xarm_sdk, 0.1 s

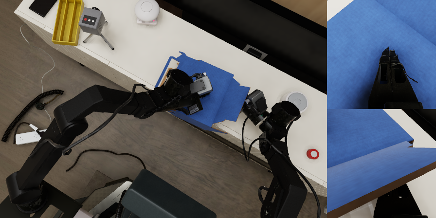R 582 -51 80, 39 89 -22, 92 -40 2, 0. L 512 15 111, 63 -57 -54, -67 -74 0, 0. Camera 277 43 869, 15 9 -98, 51 -86 0
right.set_servo_cartesian([581.8, -51.0, 79.6, 175.6, -77.2, 70.9])
right.set_gripper_position(0)
left.set_servo_cartesian([511.6, 15.4, 111.4, 179.7, -57.5, -41.7])
left.set_gripper_position(0)

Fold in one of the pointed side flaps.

right.set_servo_cartesian([572.9, -57.1, 74.9, 177.2, -77.2, 70.7])
left.set_servo_cartesian([506.9, 17.5, 101.8, 179.3, -55.7, -41.8])
